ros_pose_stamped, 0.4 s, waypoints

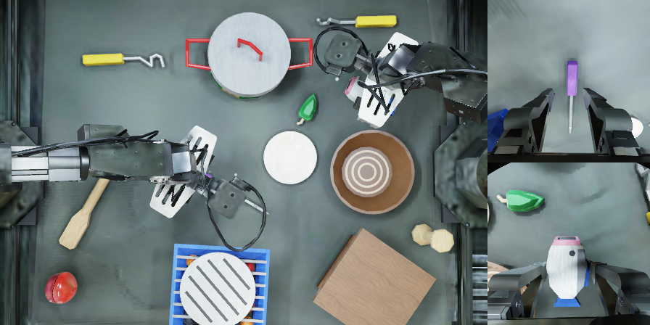R 150 -236 51, 4 7 -100, 90 -43 1, 51. L 1 82 43, -10 -14 -98, 87 -50 -2, 39. Camera -2 -3 844, 3 -1 -100, 0 -100 1
right_pose: {position: {x: 0.1503, y: -0.2364, z: 0.0514}, orientation: {x: -0.844, y: -0.535, z: -0.037, w: 0.020}}
right_gripper: {position: 0.0511}
left_pose: {position: {x: 0.0013, y: 0.0821, z: 0.0434}, orientation: {x: 0.862, y: 0.500, z: -0.080, w: 0.036}}
left_gripper: {position: 0.0387}

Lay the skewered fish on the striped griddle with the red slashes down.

right_pose: {position: {x: 0.1504, y: -0.2362, z: 0.0515}, orientation: {x: -0.844, y: -0.535, z: -0.037, w: 0.019}}
right_gripper: {position: 0.0099}
left_pose: {position: {x: 0.0008, y: 0.0796, z: 0.0363}, orientation: {x: 0.864, y: 0.496, z: -0.079, w: 0.039}}
left_gripper: {position: 0.0400}
